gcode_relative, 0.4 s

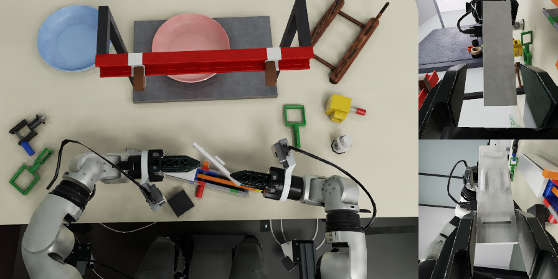R 272 -70 109, 17 98 3, 11 1 -99, 34. L 294 12 120, 8 -100 -1, 12 2 -99, 48. Camera 136 -21 830, 28 1 -96, 2 -100 0

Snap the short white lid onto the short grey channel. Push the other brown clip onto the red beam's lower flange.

T1 G91 G1 X0.1 Y-0.5 Z-0.1 A0.0 B0.0 C0.0 S0.0
T2 G91 G1 X0.0 Y0.0 Z0.0 A0.0 B0.0 C0.0 S48.8
